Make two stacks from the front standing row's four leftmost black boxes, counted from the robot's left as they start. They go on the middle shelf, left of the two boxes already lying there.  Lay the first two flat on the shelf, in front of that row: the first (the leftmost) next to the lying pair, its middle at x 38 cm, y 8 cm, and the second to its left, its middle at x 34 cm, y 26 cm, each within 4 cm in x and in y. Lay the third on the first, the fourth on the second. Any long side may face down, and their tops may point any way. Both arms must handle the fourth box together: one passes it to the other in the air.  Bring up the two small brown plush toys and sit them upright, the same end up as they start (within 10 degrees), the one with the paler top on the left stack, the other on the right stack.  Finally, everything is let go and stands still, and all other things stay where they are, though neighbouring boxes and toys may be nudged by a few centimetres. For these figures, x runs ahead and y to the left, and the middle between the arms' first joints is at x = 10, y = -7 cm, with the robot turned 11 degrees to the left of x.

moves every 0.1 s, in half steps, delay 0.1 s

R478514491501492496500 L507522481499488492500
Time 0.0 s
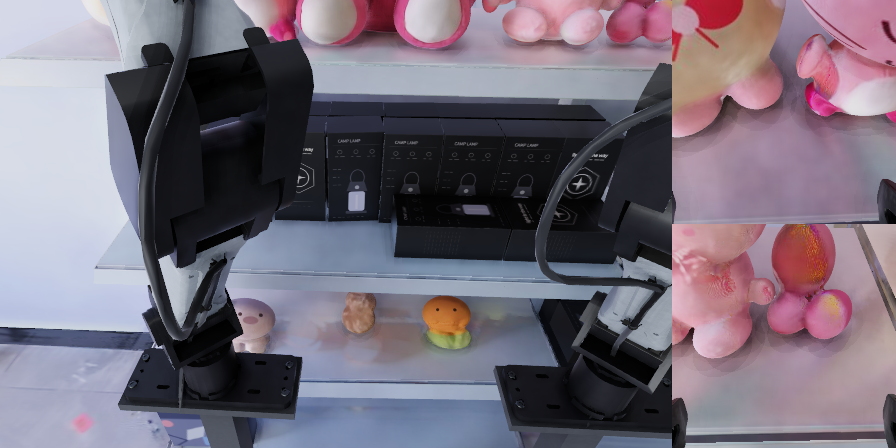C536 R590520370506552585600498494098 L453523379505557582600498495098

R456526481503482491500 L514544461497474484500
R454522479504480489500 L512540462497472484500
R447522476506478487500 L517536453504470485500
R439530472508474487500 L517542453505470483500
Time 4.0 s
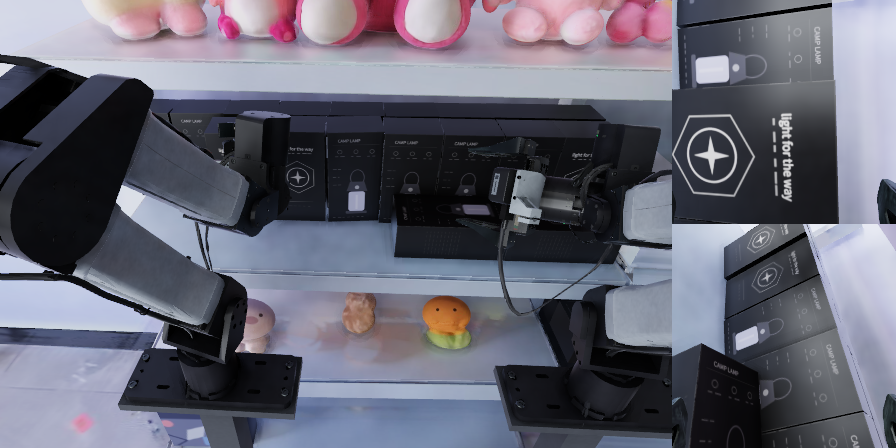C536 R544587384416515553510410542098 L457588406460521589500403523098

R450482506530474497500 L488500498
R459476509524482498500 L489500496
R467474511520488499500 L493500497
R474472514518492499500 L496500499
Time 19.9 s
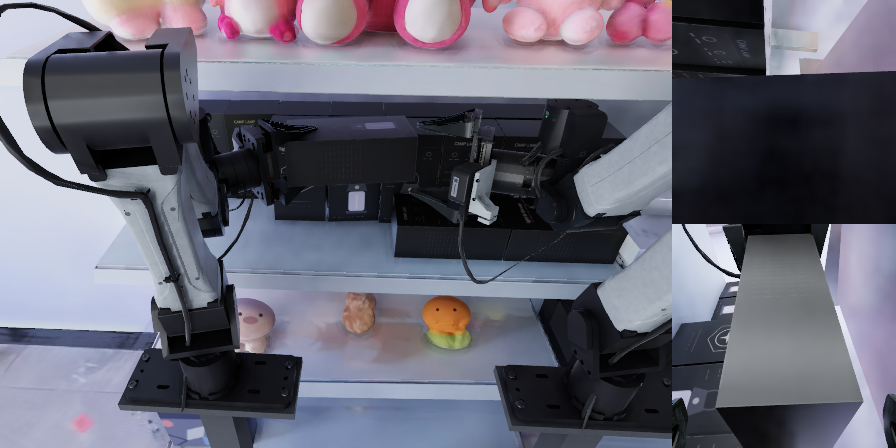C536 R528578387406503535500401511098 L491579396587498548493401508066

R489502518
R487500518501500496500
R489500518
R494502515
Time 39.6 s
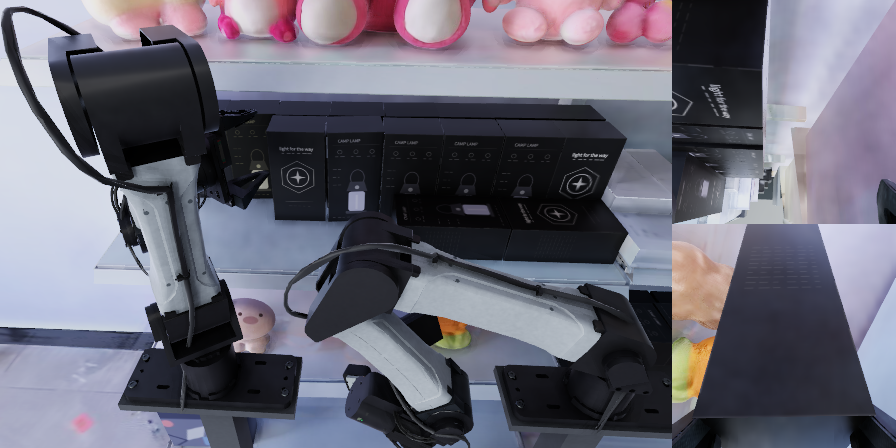C536 R528661372501524597469408523065 L469579402569497573491401505098

R498480498507502503490
R500484500507502503490
R502490500
R504496499
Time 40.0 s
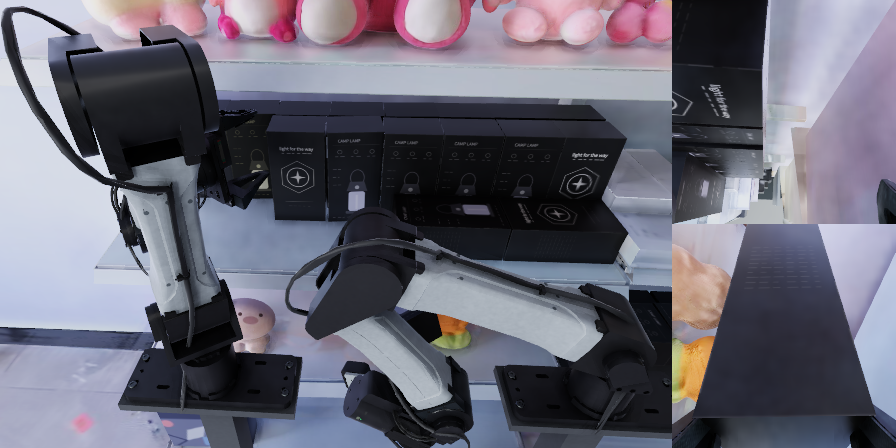C536 R527658372501521598472406521065 L469579402569497573491401505098

hold
hold
hold
hold
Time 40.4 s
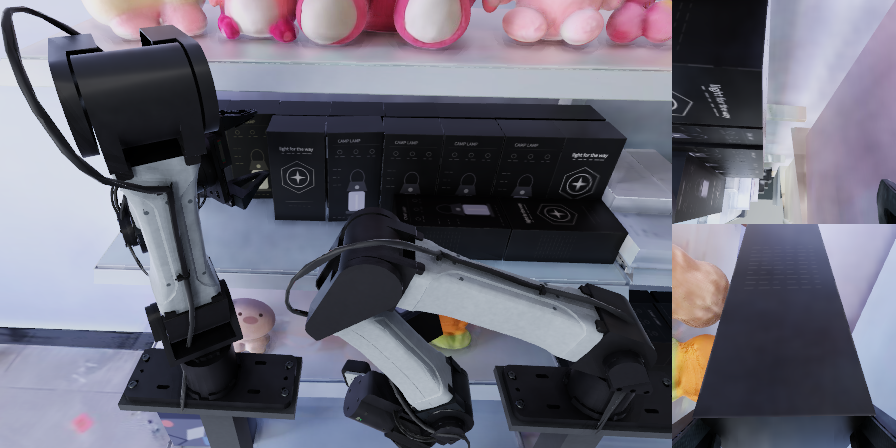C536 R527658372501520598471406520065 L469579402569497573491401505098

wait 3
R479510520501506508490
R457518537505512515490
R457518537504512513490
R461522547506512511490
R468524554506514509490
R476524549503512504490
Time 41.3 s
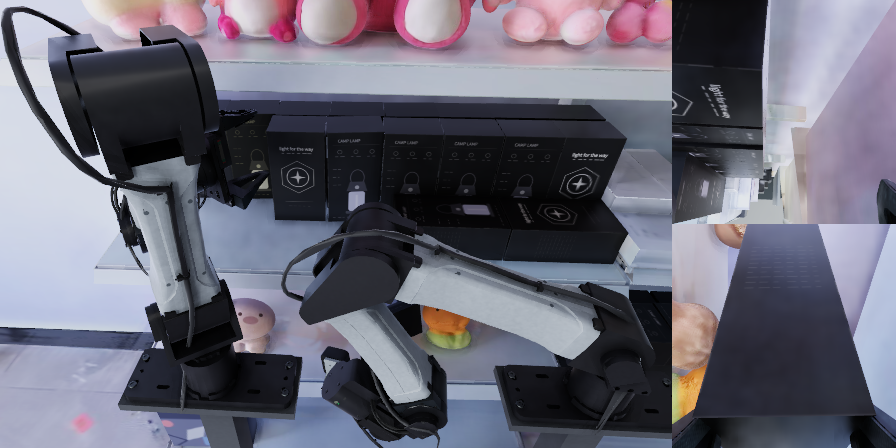C536 R518659379505516599487402517065 L469579402569497573491401505098

R473522555503510504490
R465524560504510510490
R469526558503508506490
R473524555503506504490
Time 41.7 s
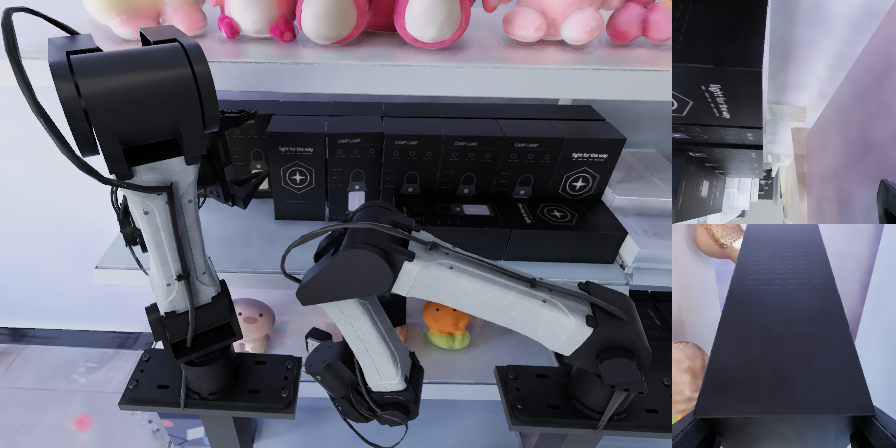C536 R512660387512513598497401513065 L469579402569497573491401505098

R474522551503504504490
R474522551500504502490
R477520546500502502490
R481520535
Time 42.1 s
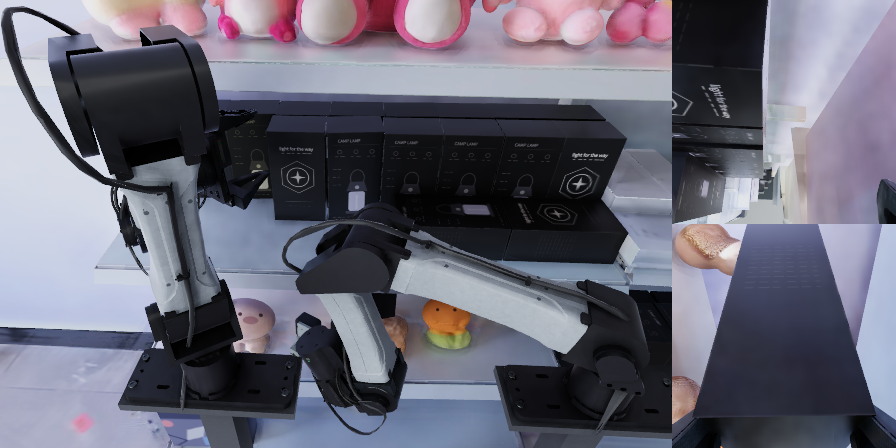C536 R508660394517510598501400510065 L469579402569497573491401505098

R485520531500498502490
R489518530501500504490
R487516533501500504490
R487516533501500506490
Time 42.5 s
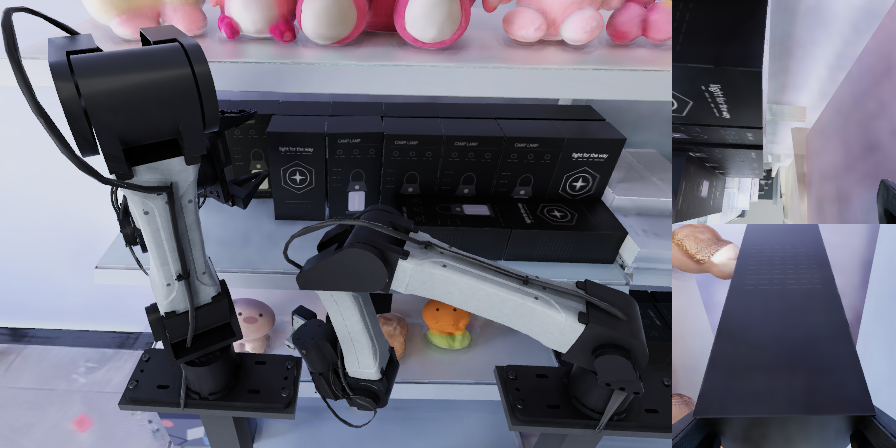C536 R507660397520508598503400507065 L469579402569497573491401505098

R487516533501500506490
R489516530501500506490
R488516528
R489516522498494502490
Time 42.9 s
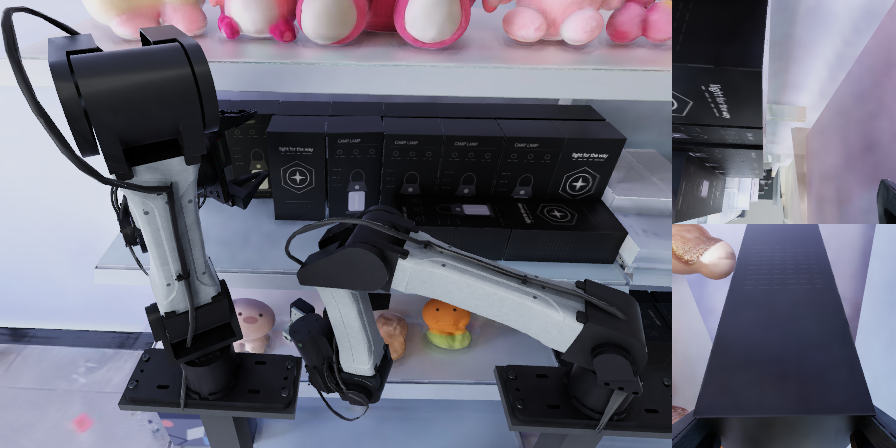C536 R507660399524506597506400505065 L469579402569497573491401505098

R489518518498492502490
R488518516498492500490
R488520516496490501490
R486518516496490501490
